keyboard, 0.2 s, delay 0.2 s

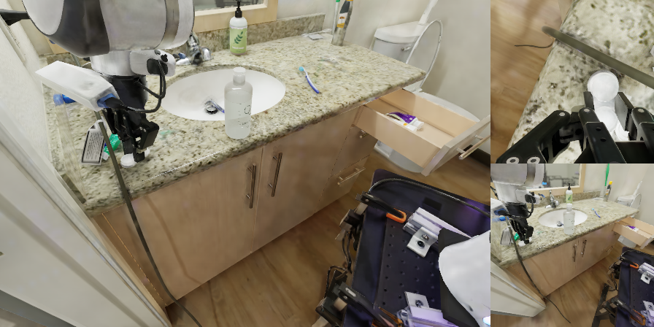R -220 340 365, -11 98 -17, -84 0 54, 28. Camera 366, 2 71 71, 100 -3 0

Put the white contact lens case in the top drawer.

> d32 r21 w42 q1 x28
